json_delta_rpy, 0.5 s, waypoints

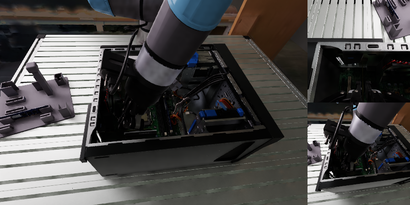R 548 -135 132, 3 -38 -93, -100 1 -3, 12. Camera 755 -111 474, -60 13 -79, 12 99 7

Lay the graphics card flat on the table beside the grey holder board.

{"arm": {"position": {"x": -0.1, "y": -23.9, "z": -54.3}, "rotation": {"roll": -0.1, "pitch": 0.0, "yaw": -0.2}, "grip": 0.13}}
